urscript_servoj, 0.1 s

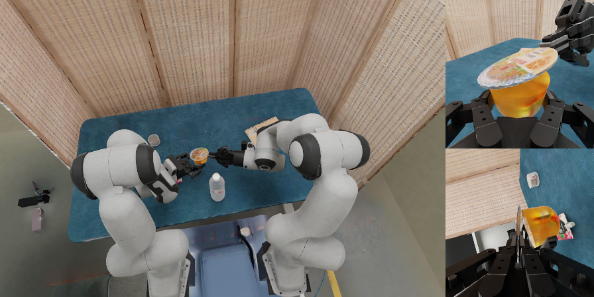R joints -29 22 37 -146 106 115 -107, 440 36 165, 26 96 -13, -30 -5 -95, 3. L joints 10 16 -6 -154 -119 113 127, 452 103 110, 56 -77 -29, -81 -59 0, 60. Camera -147 10 1235, 50 -2 -86, -6 -100 -1
servoj([-0.5045, 0.3819, 0.6507, -2.5402, 1.8572, 2.0111, -1.8614]) # right
rq_move(247) # right
servoj([0.1778, 0.2763, -0.1091, -2.6886, -2.0689, 1.9785, 2.2083]) # left
rq_move(74) # left

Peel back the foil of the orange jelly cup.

servoj([-0.4869, 0.2819, 0.6746, -2.5344, 1.8222, 2.0962, -1.6385]) # right
rq_move(253) # right
servoj([0.1778, 0.2763, -0.1092, -2.6886, -2.0671, 1.9785, 2.2083]) # left
rq_move(193) # left
